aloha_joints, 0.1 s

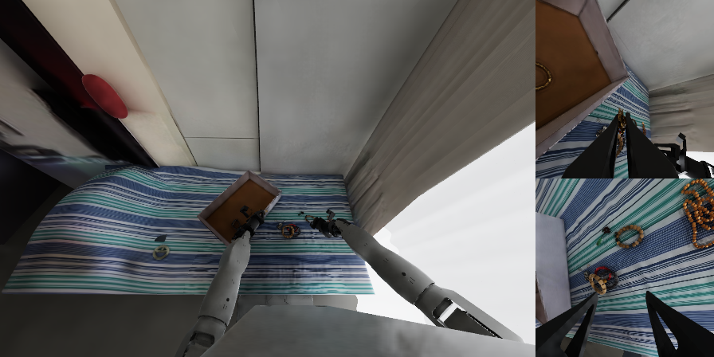R joints -6 -39 41 80 -102 -25 -30, 479 -231 122, 32 28 -90, -40 -82 -40, 70. L joints -8 5 -10 -77 55 15 8, 546 88 180, 81 -43 -40, 7 -60 79, 10. Torso joints -205. Base. Camera 159 58 1041, 59 0 -81, 0 -100 0
[-0.138, 0.088, -0.181, -1.338, 0.964, 0.268, 0.146, 0.12, -0.107, -0.679, 0.712, 1.392, -1.778, -0.442, -0.524, 0.77, -0.205, 0.000, 0.000, 0.000]

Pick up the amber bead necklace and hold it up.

[-0.138, 0.085, -0.140, -1.355, 1.001, 0.306, 0.079, 0.05, -0.144, -0.687, 0.742, 1.348, -1.725, -0.477, -0.500, 0.78, -0.205, 0.000, 0.000, 0.001]
